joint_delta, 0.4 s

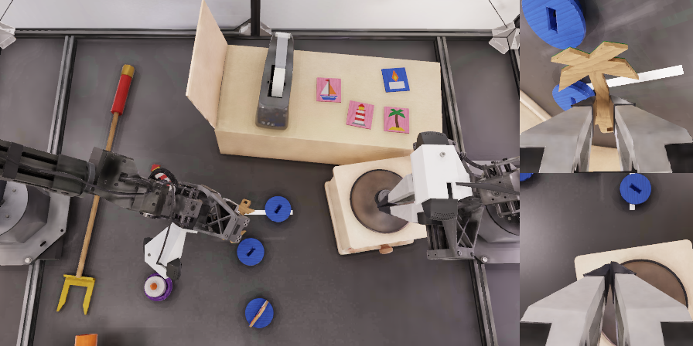R joints 16 -37 40 -13 54 20, -39 -190 251, 0 57 -82, 100 1 1, 0. L joints -4 8 38 20 13 100, -15 40 56, 3 -53 -85, 54 73 -43, 8. Camera -161 4 795, 30 -1 -95, 0 -100 1

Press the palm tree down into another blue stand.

L498484575548288178492
